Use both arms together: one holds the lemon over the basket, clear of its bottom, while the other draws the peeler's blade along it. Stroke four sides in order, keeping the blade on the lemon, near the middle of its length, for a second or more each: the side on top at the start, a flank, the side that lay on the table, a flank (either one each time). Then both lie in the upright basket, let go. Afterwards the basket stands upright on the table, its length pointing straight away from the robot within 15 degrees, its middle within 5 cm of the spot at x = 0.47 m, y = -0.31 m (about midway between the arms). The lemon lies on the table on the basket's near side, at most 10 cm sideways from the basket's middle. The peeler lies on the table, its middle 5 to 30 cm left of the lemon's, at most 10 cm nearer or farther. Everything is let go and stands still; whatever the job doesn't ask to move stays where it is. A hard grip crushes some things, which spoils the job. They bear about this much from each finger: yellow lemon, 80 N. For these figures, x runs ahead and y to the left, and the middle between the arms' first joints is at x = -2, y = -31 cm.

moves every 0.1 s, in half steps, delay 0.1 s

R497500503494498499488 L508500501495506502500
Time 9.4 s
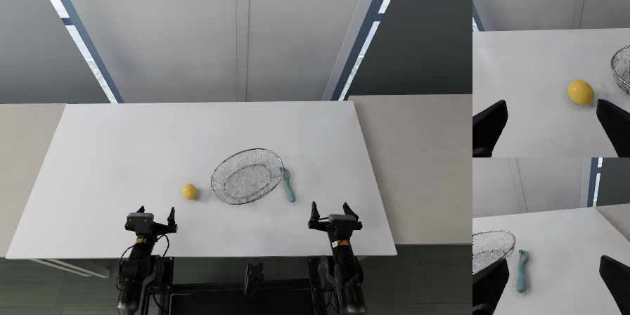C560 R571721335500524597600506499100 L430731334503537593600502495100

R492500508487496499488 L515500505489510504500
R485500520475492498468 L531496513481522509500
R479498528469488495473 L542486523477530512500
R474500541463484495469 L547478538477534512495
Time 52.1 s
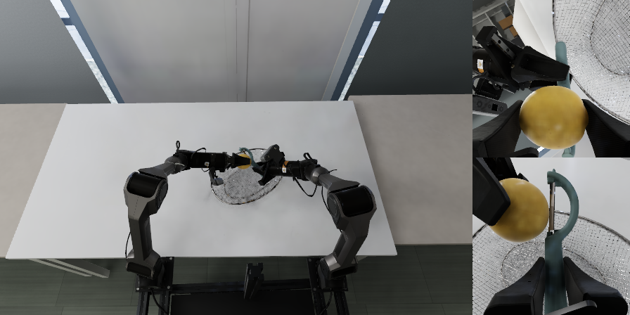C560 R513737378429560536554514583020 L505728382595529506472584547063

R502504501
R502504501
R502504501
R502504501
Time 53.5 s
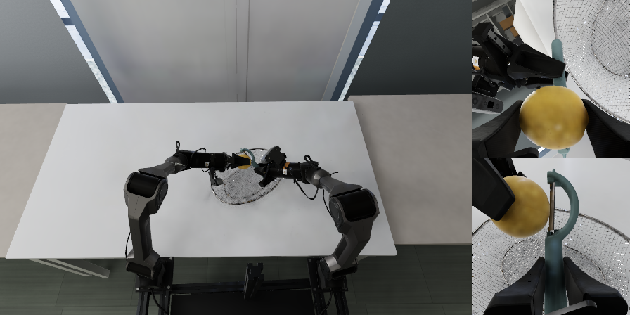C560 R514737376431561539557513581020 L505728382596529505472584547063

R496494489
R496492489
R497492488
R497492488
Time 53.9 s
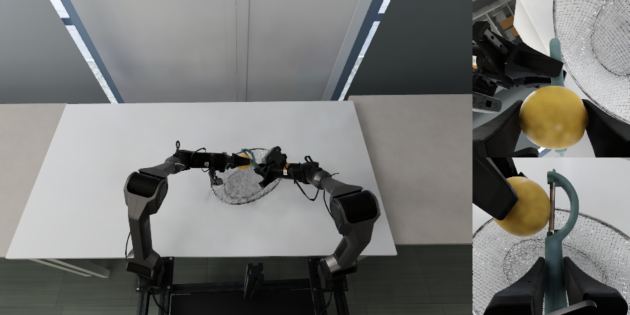C560 R514736376431561539558513581020 L505728382596529505472584547063

R497492488
R496494485500494500490
R496494485500494500490
R496494485500492500490
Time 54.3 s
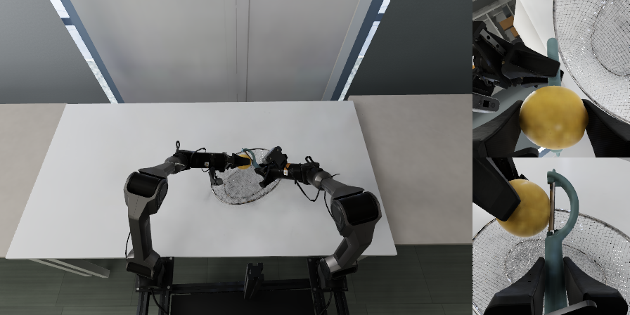C560 R515735375431561540558514580020 L505728382596529505472584547063

R496494485501492498490
R496496483501492498490
R495496482500492500490
R495496482500492500490
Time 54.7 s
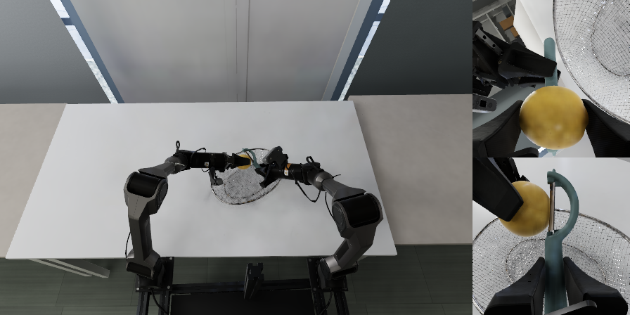C560 R515734375432561540559514580020 L505728382596529505472584547063

R504494491503490497490
R512490497506486496490
R518486510516480487490 L500500500501502503490
R518480525526476481490
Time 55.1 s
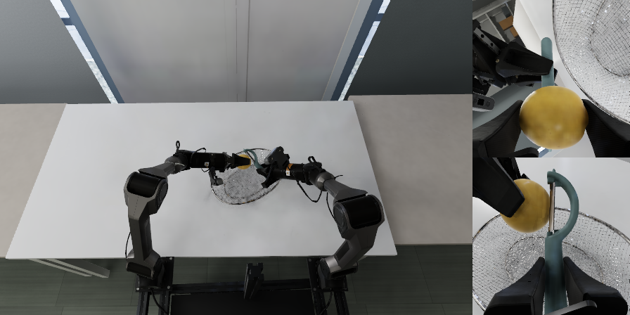C560 R517734374432562539557511581020 L505729382595529506472584547063

R512474533531474474490 L501498498501506503490
R508474536532474472490 L500500496501508503490
R505480535532474470490 L500502496498508504490
R503484534533476469490 L501502494498508504490
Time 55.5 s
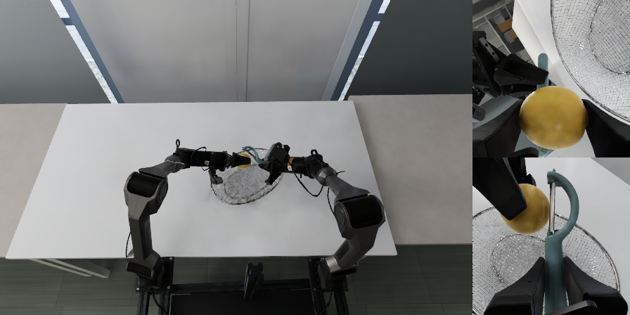C560 R518731378434564540548495588020 L505728383595531505471583548063

R499486532532476466490 L501500494499508502490
R497486532532476466490 L500500491499508502490
R495486531530476465490 L500500491499510502490
R495486531531476463490 L500498491499510502490
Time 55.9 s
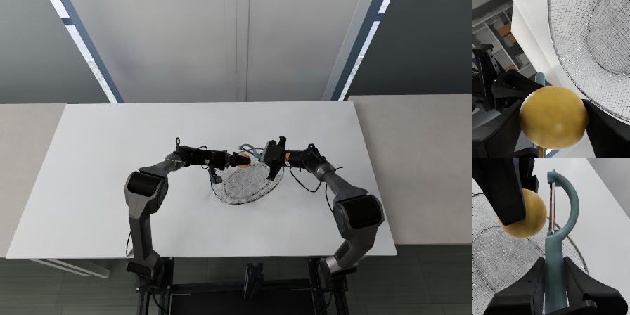C560 R518727382439567543530470590020 L505729383594533502470582549063

R493486527531478463490 L501498494499510502490
R492486529531478463490 L501500494499508502490
R491486526528480464490 L501500494499508502490
R490486524525482467490 L500500496499508502490
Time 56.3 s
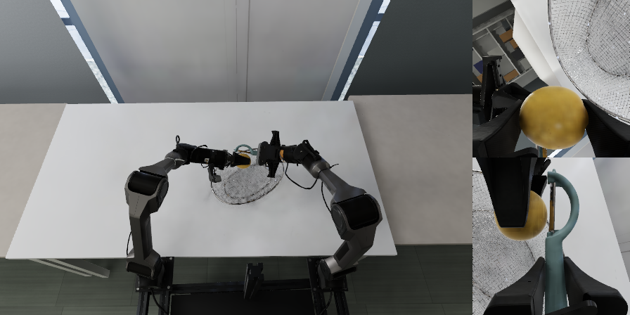C560 R517726385445570545512453587020 L505728383594534499471581550063

R493492521519488476490 L500500496499506502490
R494494519518488477490 L500500496
R494494519519488476490 L500500496499506502490
R494492519518488477490 L500498496500506500490
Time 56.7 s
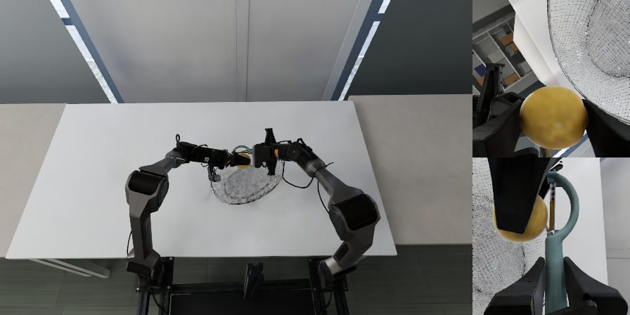C560 R515724386451573548495443582020 L505729382594535496471581551063

R496490514518488477490 L501498498500506500490
R498490510518488477490 L501500498499504502490
R500492509513492484490
R500492509510496491490
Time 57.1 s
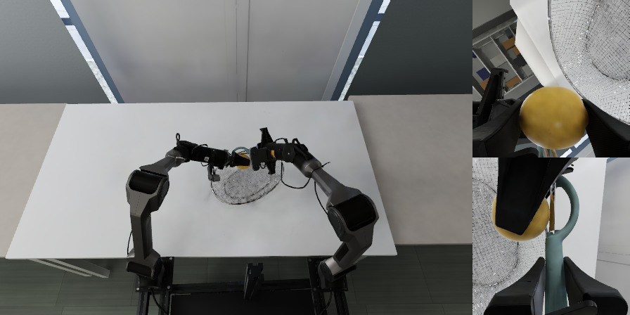C560 R514724387457575551480437575020 L505729382593536493472581551063

R500492509506500496490 L501496503
R500492509 L501496503
R501494507
R501494507
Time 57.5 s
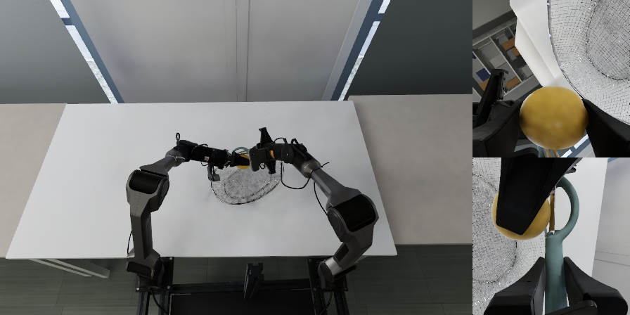C560 R514723387458574552479436574020 L505729382593536493472581551063

R499494506
R500496504
R500496504
hold
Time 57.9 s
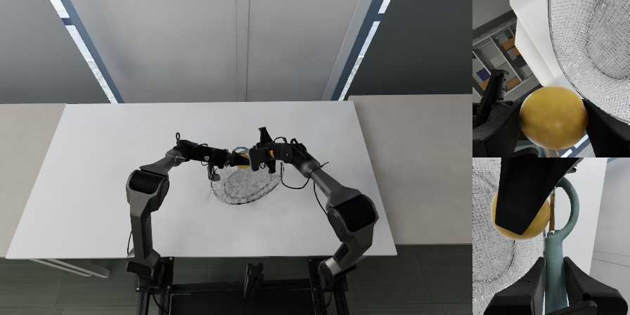C560 R514723388458574552478436573020 L505728382593536493472581552063

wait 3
R503504497
R506510492500498500490
R507510488
R509510484
R511508485
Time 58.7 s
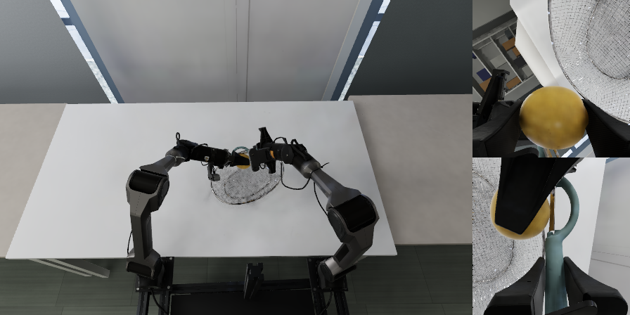C560 R514723388458573553478435572020 L505728382593536493473581552063

R511508485
R508508486
R508508486
R508508486
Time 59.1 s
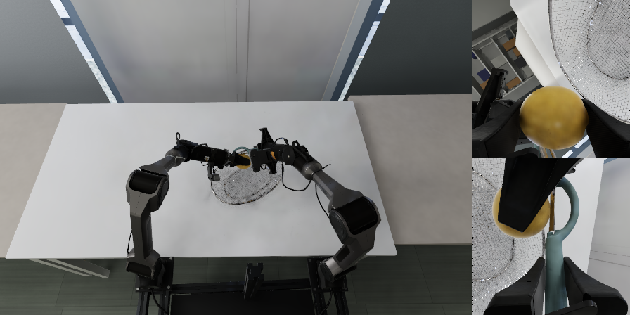C560 R515722387458573554478434572020 L505728382593536492473581552063

R509508484
R509508484
R509510484
R511510485
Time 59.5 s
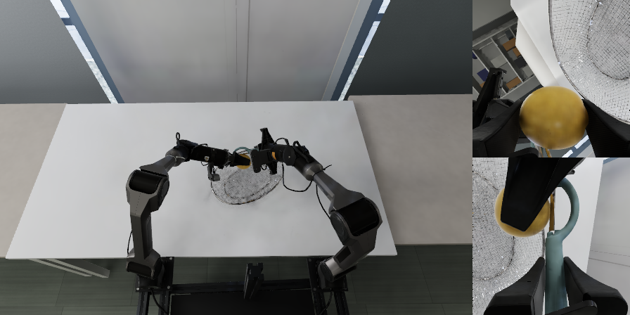C560 R515721386458572554478434571020 L505728382593536492473581552063

R511510485
R510512482
R510512482
R509512484
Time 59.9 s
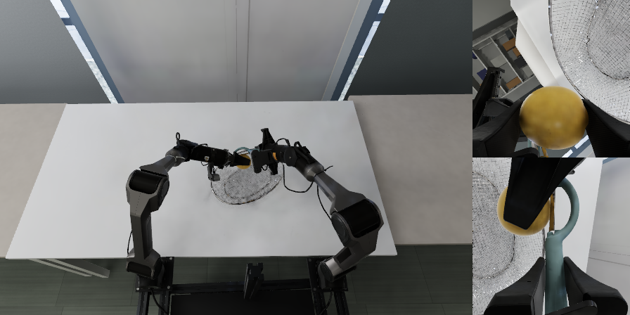C560 R516721386458572555478433571020 L505728382593536493473581552063

R509514484
R508500486
R510488487496500498490
R510482502
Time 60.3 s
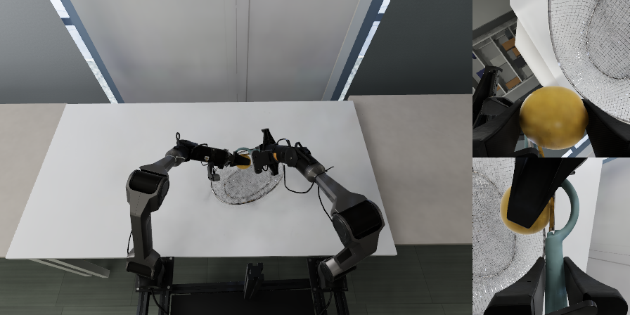C560 R516720385458572554478434571020 L505728382593536493473581552063

R507480518
R506488531 L498508490505502504490
R504506537 L495516482509506510490
R503534534486502498490 L486530468517510521490
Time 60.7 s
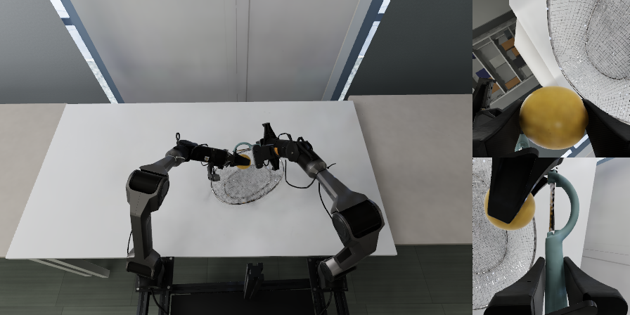C560 R517716389458572555478433571020 L505729382593537493472581552063

R502550531476502500490 L478536456526514531490
R503566512462506501490 L475538452529518534490
R506574496454508502490 L479540452526520535490
R506580485449510502490 L479542458524522536490
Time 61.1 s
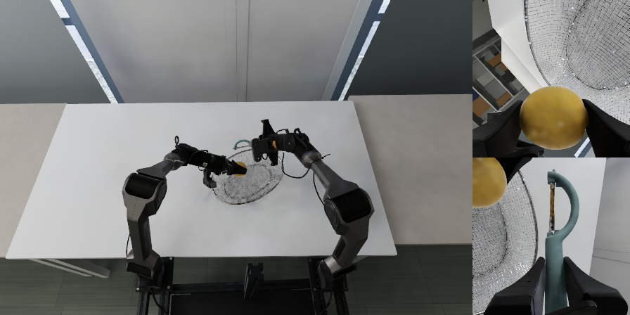C560 R517723394459578548480441578020 L501735376585552493463570562063

R510582482448510499490 L478546464523522538490
R511584481449510497490 L480542472527524538490
R511580479451508496490 L482534477526524535490
R510558482464506498490 L487520484519518526490
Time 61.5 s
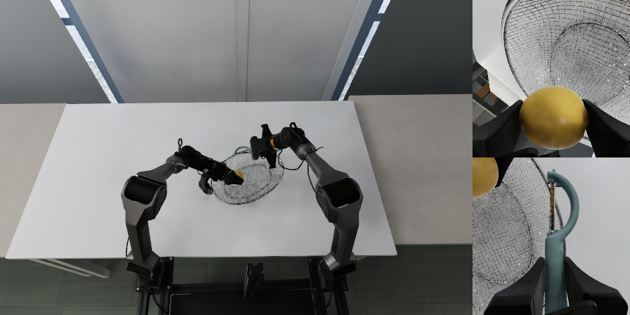C560 R517734392461588528485464592020 L498742371572569490459553574063

R509550480468504499490 L492512488520516519490
R507544479470504500490 L495508491519516517490
R505544478470504500490 L497506492520516515490
R503538477471504501490 L496506494519516512490
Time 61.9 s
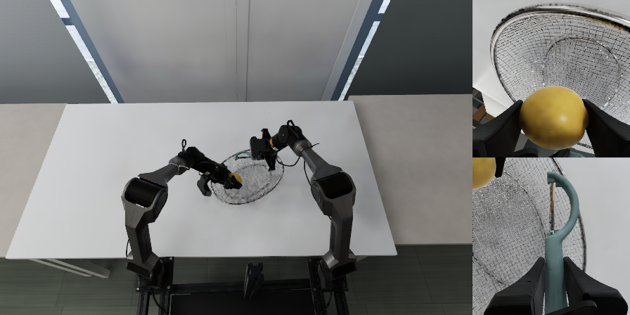C560 R518742391463591516488478597020 L497745369563577491460542581063

R503532477475504502490 L497502497517514512490
R502526479477504503490 L497500497516512509490
R502522481479504504490 L499500497516512509490
R502522481481502503490 L499498497514512508490
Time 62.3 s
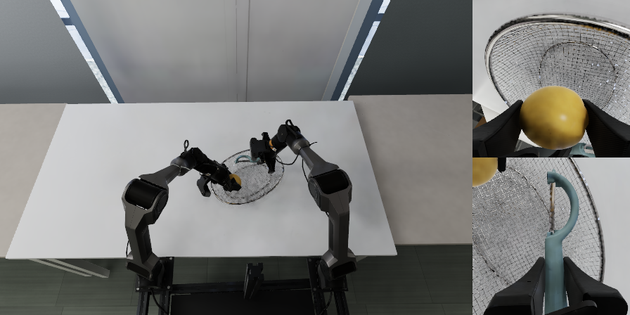C560 R518746389463593507490488599020 L496745369559581493463535586063

R502520481481502503490 L499500497514512508490
R501520483481502503490 L499498497514510508490
R500514485484502502490 L500496500511508505490
R502508486488502503490 L500496500509506504490
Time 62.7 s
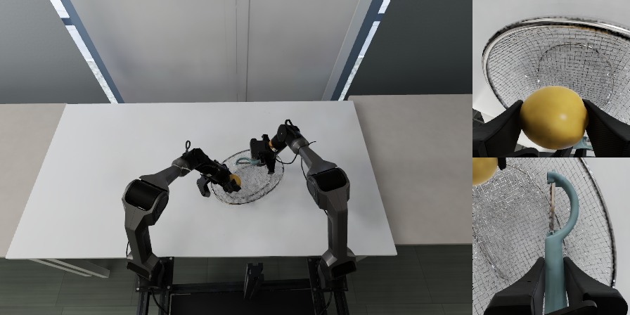C560 R518749388463593502491494599020 L496746368556583494465530589063

R501506487490500502490 L501496498508506501490
R501504487492500503490 L501496498506506501490
R501504487492500503490 L501496498506506502490
R501504487493500501490 L501498498504504502490
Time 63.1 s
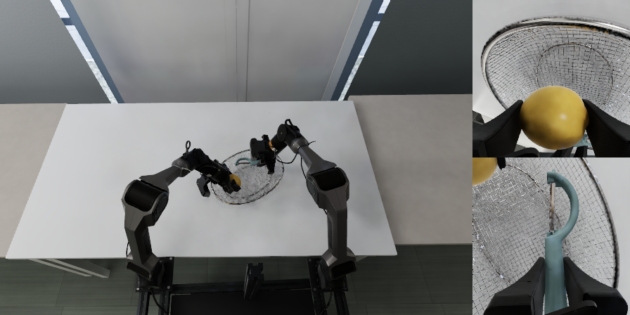C560 R518749388463593501492496600020 L496746368555583495466528590063

R500504489493500501490
R501506492
R500504496
hold
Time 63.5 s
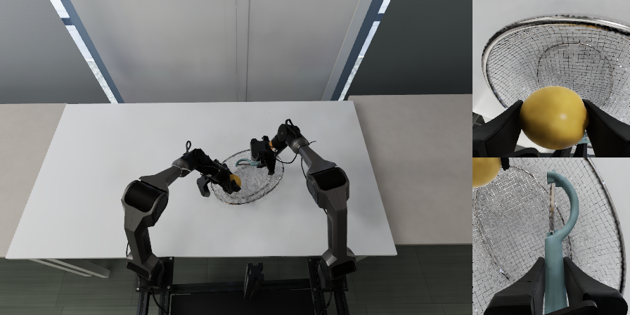C560 R518749386462593498492499600020 L496745368555584495467527590063

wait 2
R502502494 L505504498505506504490
R504506491498502499490 L509508493508512506490
R506522487496504498490 L517524492509516508490
R503534488498506499490 L520538494509516508490
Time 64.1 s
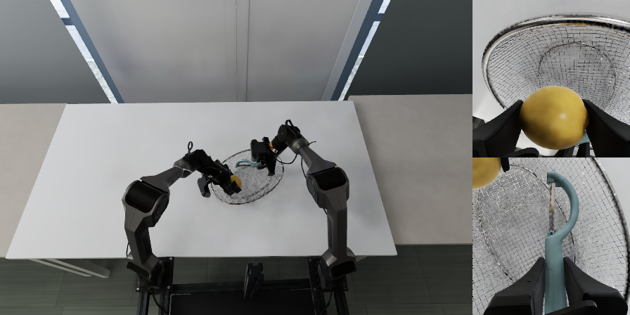C560 R519750385462593496492501600020 L497746367553585495470524592063

R498544495 L518550499507510505490
R495550502 L514558502503506503490
R491544505 L509552504
R490536502 L509544500
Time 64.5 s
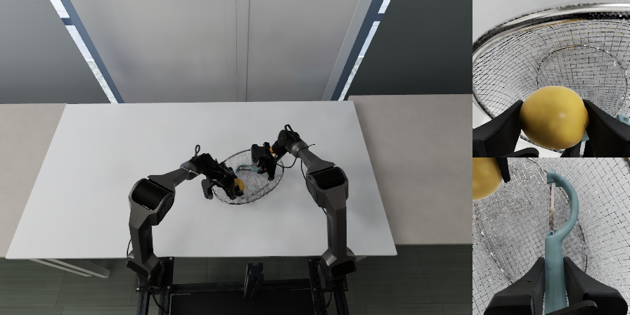C560 R519757383462593495495503600020 L500752366550587496476518595063

R492522503 L505530498
R495510502 L503518497
R495506502 L501512498
R496504500 L501512498
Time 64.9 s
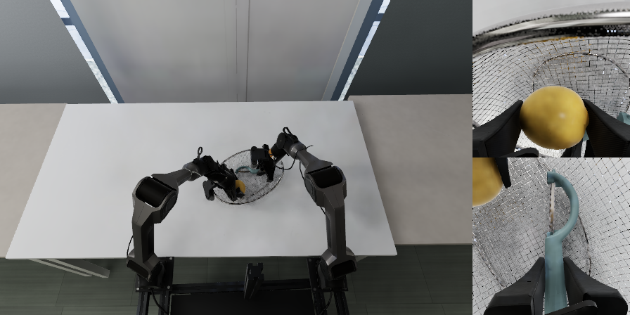C560 R519760383462593496495503600020 L501755367549587496477518596063

R496504500503498499522 L501512498496496500522
R496504500503498499522 L501512498496496500522
R497502501503498499517 L501510498496498500517
L501508498
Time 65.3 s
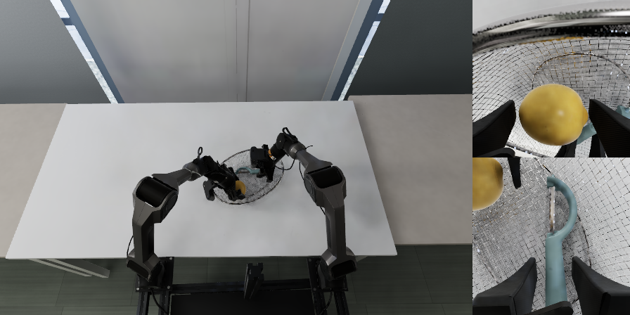C560 R518760383462593496495502600039 L501756367550587496476518595082

L499506497
hold
hold
R503494499 L498492499
R503486499 L498484499
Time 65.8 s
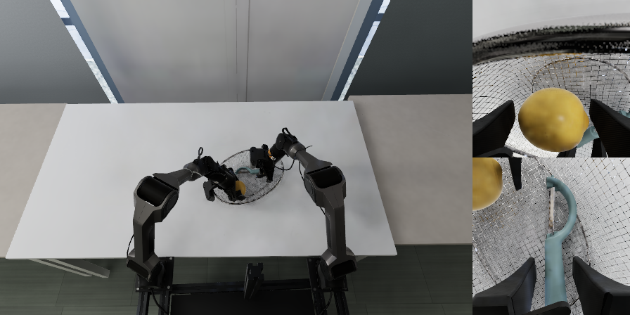C560 R518760383462593497495502600040 L501757367549587495476519595083

R504472500 L494472499
R508460501 L491458500
R507446499500502500500 L489442504504502500500
R507436499 L487434505507504499500
